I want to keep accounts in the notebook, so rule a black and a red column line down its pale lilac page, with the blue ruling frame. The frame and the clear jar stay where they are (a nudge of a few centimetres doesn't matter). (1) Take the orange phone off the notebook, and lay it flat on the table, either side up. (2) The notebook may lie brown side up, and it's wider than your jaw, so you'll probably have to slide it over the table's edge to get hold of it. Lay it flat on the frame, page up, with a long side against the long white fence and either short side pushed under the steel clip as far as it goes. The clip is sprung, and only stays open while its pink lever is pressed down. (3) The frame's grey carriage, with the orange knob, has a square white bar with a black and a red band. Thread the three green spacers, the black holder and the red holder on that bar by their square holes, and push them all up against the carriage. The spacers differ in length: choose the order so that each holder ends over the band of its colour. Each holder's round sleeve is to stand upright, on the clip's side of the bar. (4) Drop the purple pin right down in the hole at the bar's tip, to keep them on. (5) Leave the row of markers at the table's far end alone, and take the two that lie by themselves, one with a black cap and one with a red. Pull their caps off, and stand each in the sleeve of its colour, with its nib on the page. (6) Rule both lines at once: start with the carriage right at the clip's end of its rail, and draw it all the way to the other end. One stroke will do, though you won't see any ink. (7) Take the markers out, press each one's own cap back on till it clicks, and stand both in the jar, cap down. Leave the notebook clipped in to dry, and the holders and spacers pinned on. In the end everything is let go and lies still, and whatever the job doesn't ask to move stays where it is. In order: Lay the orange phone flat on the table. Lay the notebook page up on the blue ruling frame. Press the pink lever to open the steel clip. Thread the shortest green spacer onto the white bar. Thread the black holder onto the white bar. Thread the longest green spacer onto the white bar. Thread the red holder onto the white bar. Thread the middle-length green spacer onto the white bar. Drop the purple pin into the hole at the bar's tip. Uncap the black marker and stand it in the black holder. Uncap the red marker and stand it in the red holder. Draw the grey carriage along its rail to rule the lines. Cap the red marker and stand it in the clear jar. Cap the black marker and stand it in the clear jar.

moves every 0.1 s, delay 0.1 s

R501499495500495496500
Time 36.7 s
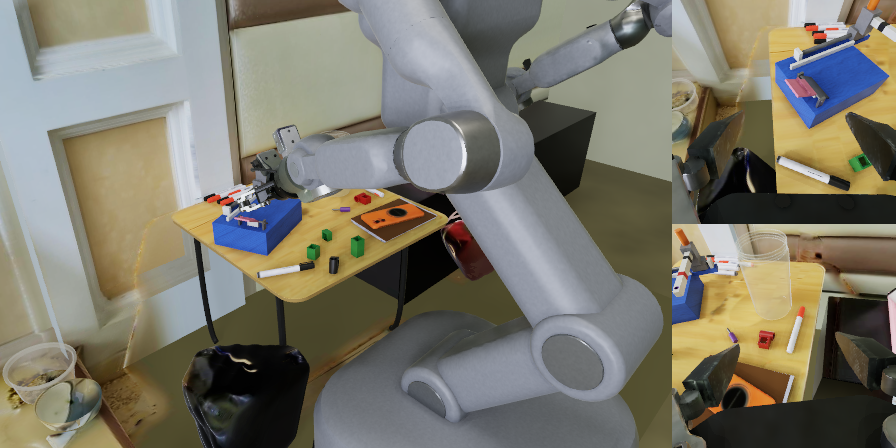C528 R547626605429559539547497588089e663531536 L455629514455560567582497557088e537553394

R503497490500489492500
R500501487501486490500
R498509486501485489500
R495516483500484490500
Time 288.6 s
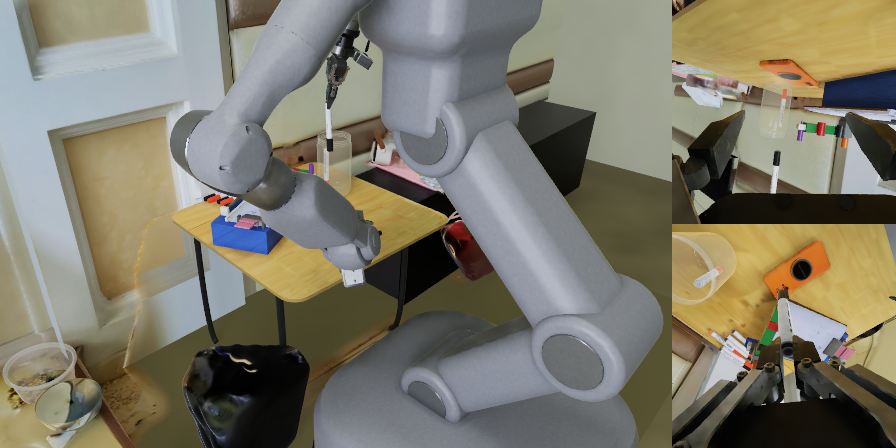C528 R491597592477597493524499403012e583478617 L496652527491540591401509486088e462558408

R504493543e506482495
R504494541500500501490e502479493
R504495543501498501490
R505497543
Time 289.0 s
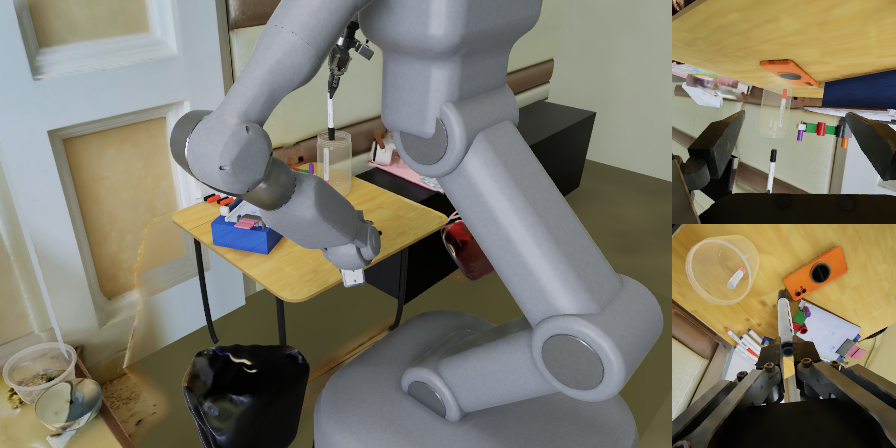C528 R493595609476597492528499404012e585471615 L496652527491540591401509486088e462558408

R503497538501500500490e493485495
R502498527e489482494
R503500524502498500490
R503503521
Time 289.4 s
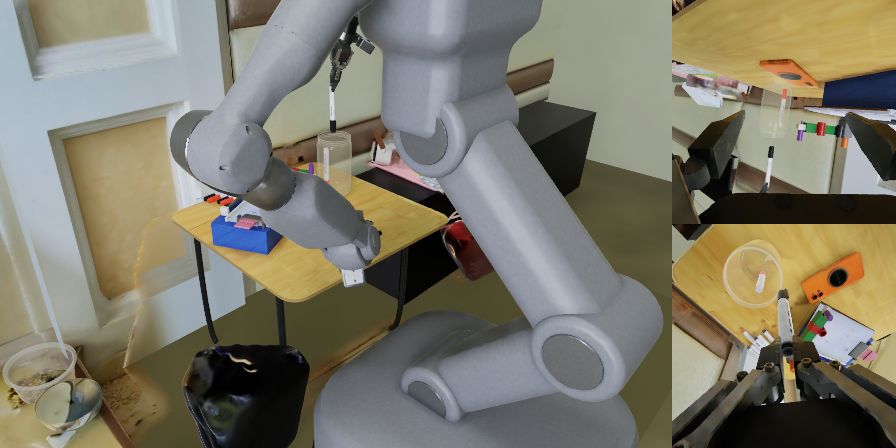C528 R493594618476597492529499404012e583467613 L496652527491540591401509486088e462558408

R503504520500499500490
R502504515500498500490e489493497
R502503513e488492496
R503501513
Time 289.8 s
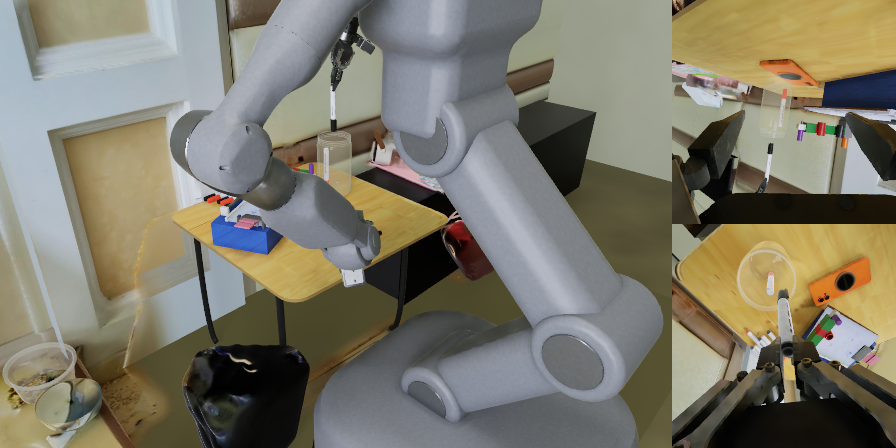C528 R494596624476597491533499405012e581466613 L496652527491540591401509486088e462558408

R502501512500499500490
R501502511
R501503510
R502502508
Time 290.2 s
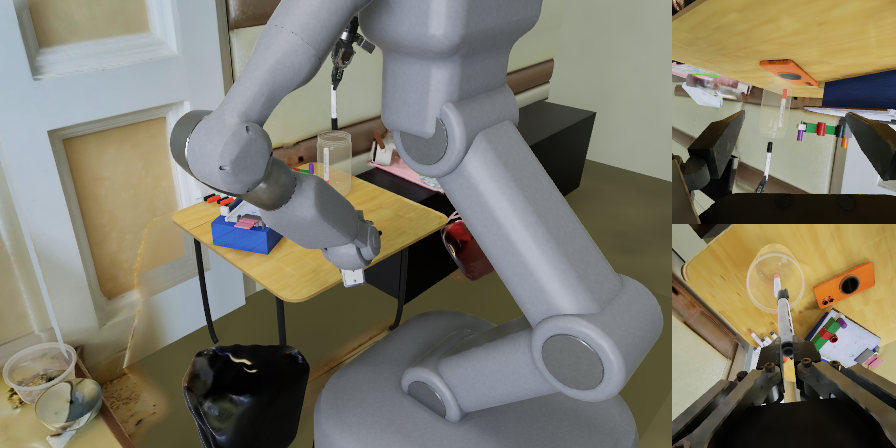C528 R494596627476597490534499406012e579465613 L496652527491540591401509486088e462558408

R501501505e495497499
R501501504e496497498
R501500504
R500499504
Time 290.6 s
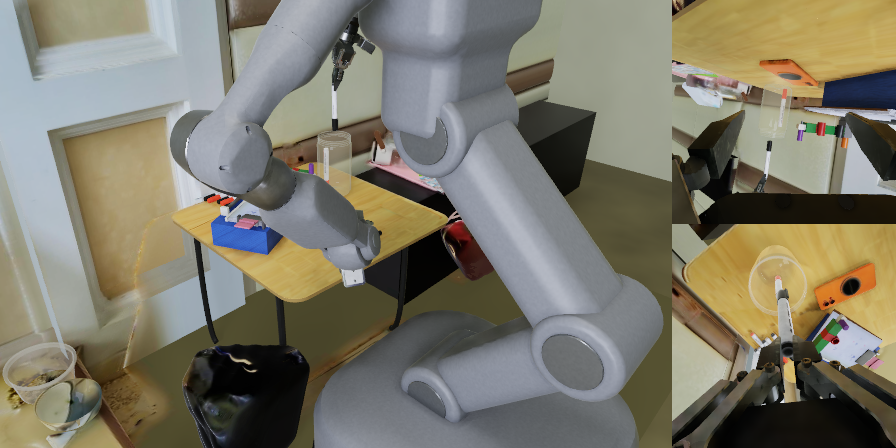C528 R495597628476597490534499406012e578465612 L496652527491540591401509486088e462558408

R500499503
R500499502
hold
hold
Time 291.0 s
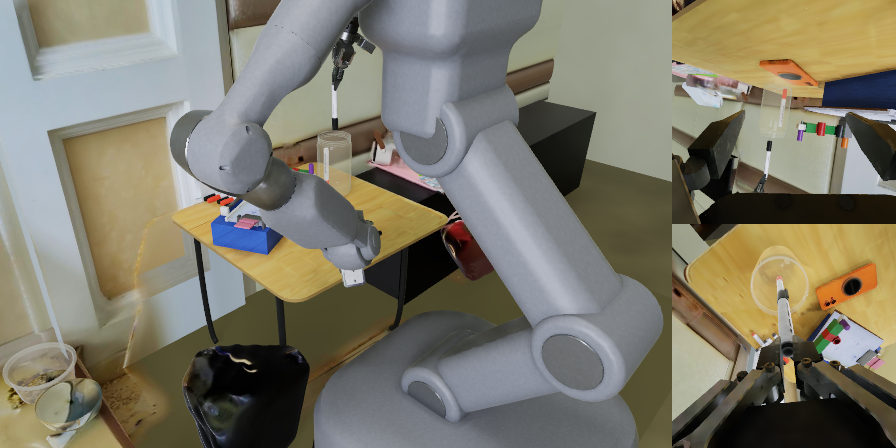C528 R495596629476597491533499406012e578465613 L496652527491540591401509486088e462558408

hold
R500516501
R500530502
R503533500
R502533499
R500535500
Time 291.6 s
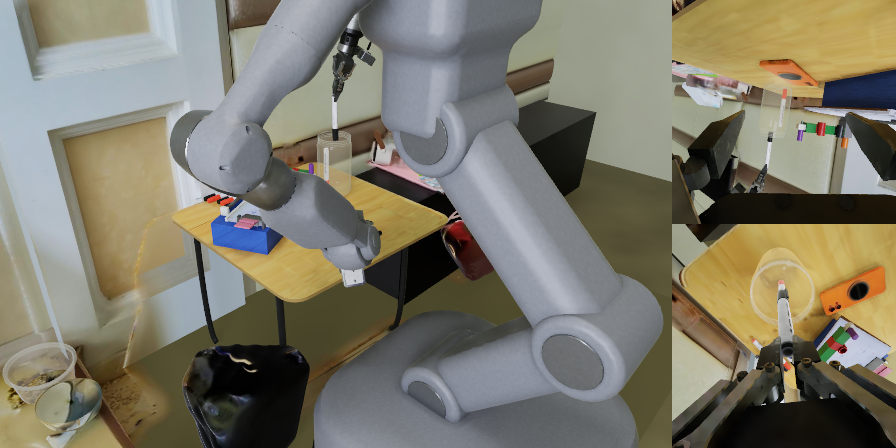C528 R495606630476597491533500406012e575470614 L496652527491540591401509486088e462558408

R501538498
R501538498
R501539498
R501538499
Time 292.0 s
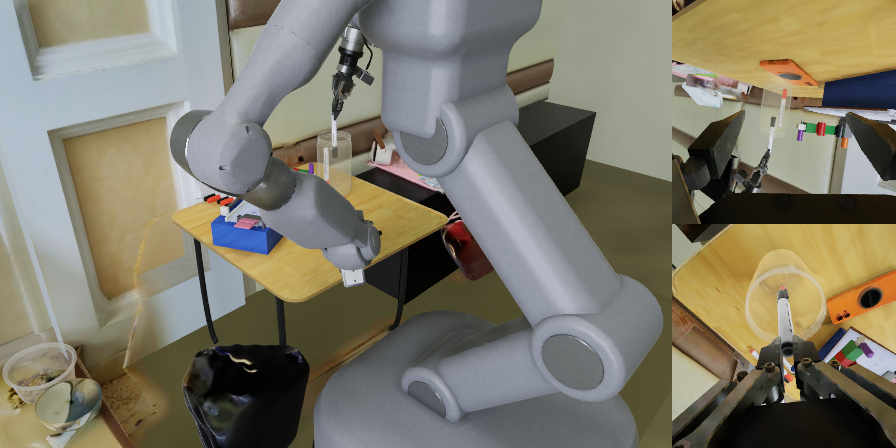C528 R494620630476597491533500406012e570479616 L496652527491540591401509486088e462558408

R502536499
R501532499e494526503
R501528498e496524503
R500523499
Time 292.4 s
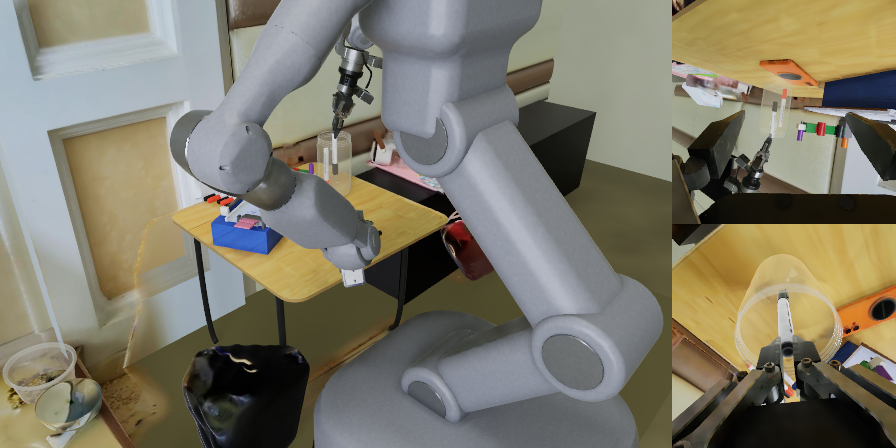C528 R495633630476597491534499406012e566488618 L496652527491540591401509486088e462558408

R500517500
R500513500
R500511499
R500510499
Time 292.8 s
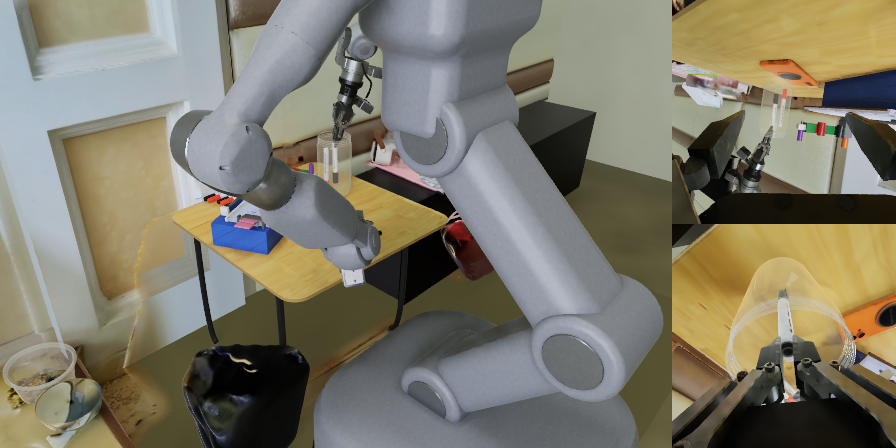C528 R495640630476597491533499406012e564494618 L496652527491540591401509486088e462558408

R499509499
R499507500
R500507500
R500508499
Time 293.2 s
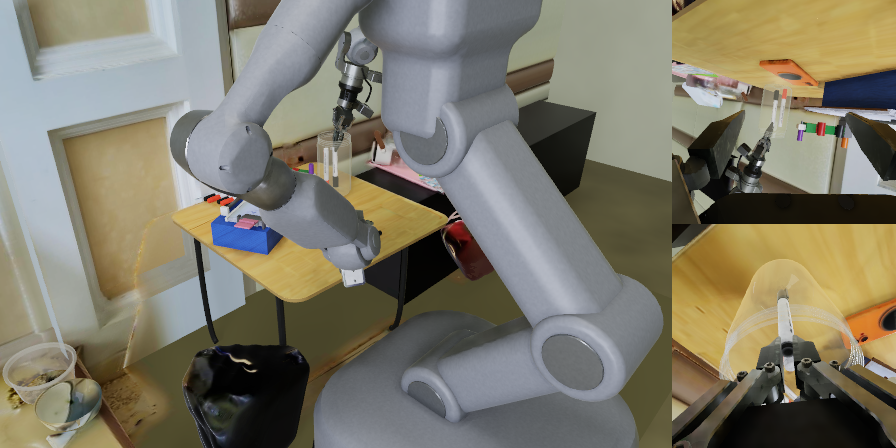C528 R495642630476597491533499406012e563496618 L496652527491540591401509486088e462558408

R500507499
R499504499
hold
hold
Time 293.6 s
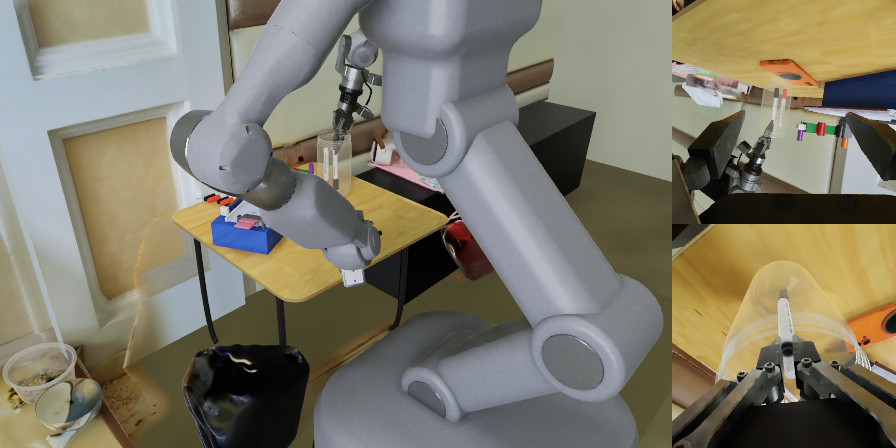C528 R495644630476597491533499406012e562497618 L496652527491540591401509486088e462558408

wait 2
R500500499500499500514
R500500499500499500514
R501500500500500500511
hold
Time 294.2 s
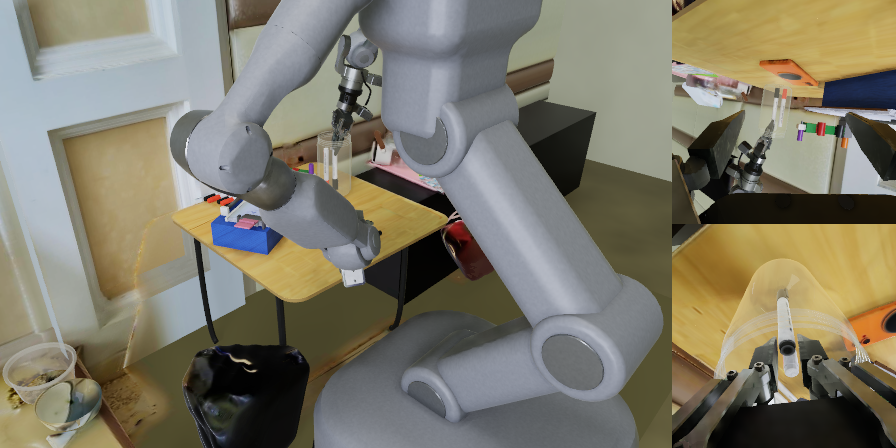C528 R495644630476597491534499406022e562497618 L496652527491540591401509486088e462558408

hold
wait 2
R501481500
R500463499
R496451500
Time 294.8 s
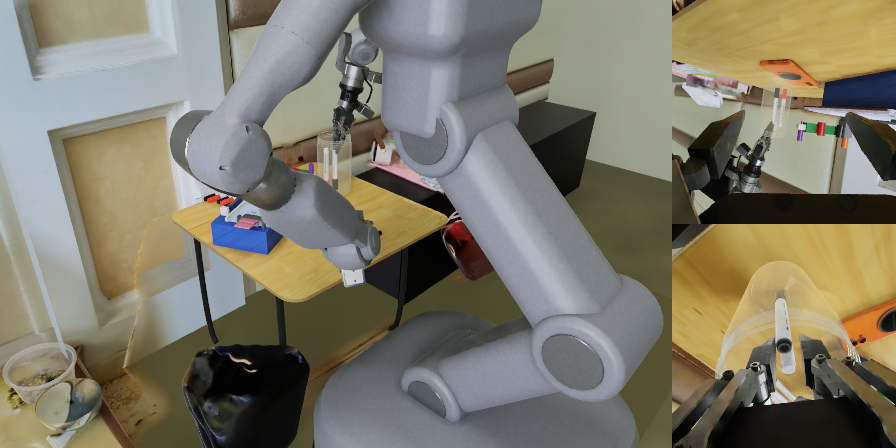C528 R495638629476597490533499406024e564492618 L496652527491540591401509486088e462558408

R495450498
R493451494501499500529
R491451491501499500529
R488451487500500501540e516474496
